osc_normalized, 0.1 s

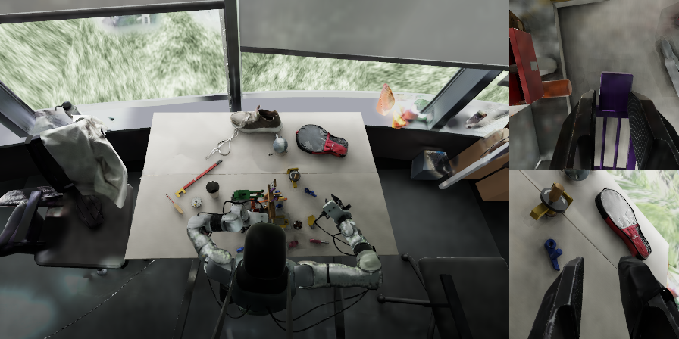R 308 -261 171, 88 30 -37, 47 -65 60, 25. L 205 41 62, 3 -33 -94, -100 1 -4, 21. Camera -92 37 1154, 46 1 -89, 7 -100 2

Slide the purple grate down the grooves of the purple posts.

[-0.005, 0.029, 0.016, -0.032, -0.021, 0.048, 0.38, 0.014, -0.006, 0.065, -0.028, -0.001, 0.003, 1.00]
